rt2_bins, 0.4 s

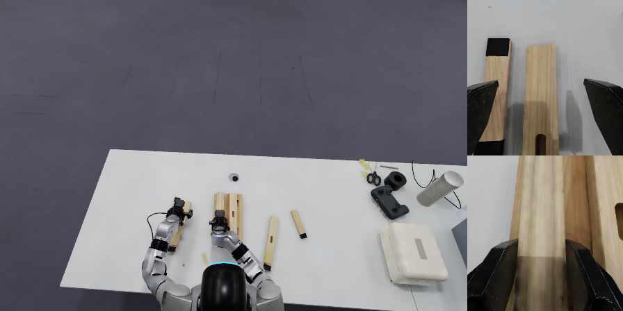R 365 33 46, 71 2 -71, 3 -100 -1, 34. L 403 202 54, 69 -11 -72, -16 -99 0, 70. Camera -97 -5 1207, 57 -1 -82, 2 -100 3

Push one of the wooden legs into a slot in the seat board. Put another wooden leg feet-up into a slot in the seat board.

0 128 128 128 128 128 128 109 128 128 128 128 128 128 44
